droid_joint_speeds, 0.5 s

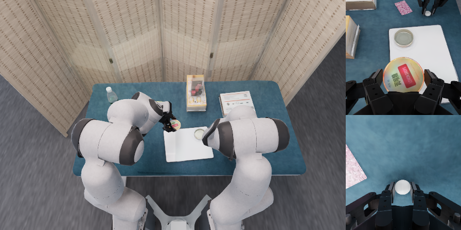R joints 22 12 -20 -160 28 171 19, 360 -275 22, 0 0 -100, -100 -3 0, 27. L joints -20 6 3 -140 -61 141 78, 457 29 147, 2 -57 -82, -100 -3 0, 70. Camera -151 2 1240, 52 3 -85, 3 -100 -1

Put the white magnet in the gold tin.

[0.44, -0.27, -0.43, 0.06, -0.68, -0.29, 0.68, 0.82, 0.00, 0.00, 0.00, 0.00, 0.00, 0.00, 0.00, 0.35]
